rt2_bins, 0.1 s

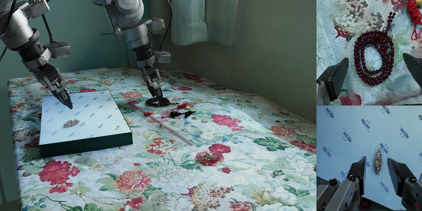R 326 -3 92, 41 12 -90, 25 -97 -1, 32. L 626 107 19, 27 -4 -96, -13 -99 0, 72. Camera 219 -740 367, 41 84 -37, 90 -44 0

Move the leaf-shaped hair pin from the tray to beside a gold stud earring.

0 128 127 124 126 136 127 171 128 128 128 128 128 128 72
